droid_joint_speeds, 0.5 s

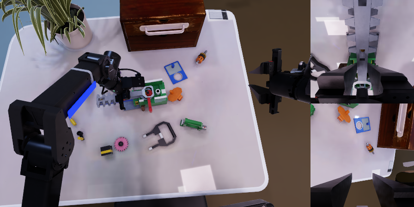R joints -24 85 60 -27 -23 70, 382 -354 292, 58 15 -80, 81 2 58, 39. L joints -21 151 125 -50 16 69, 478 48 90, 0 -27 -96, 100 1 0, 22. Camera 206 -40 759, 30 -3 -95, -16 -99 -2

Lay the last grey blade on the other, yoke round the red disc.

[0.00, 0.00, 0.00, 0.00, 0.00, 0.00, 0.58, 0.00, 0.03, -0.02, 0.05, 0.00, 0.00, 0.88]
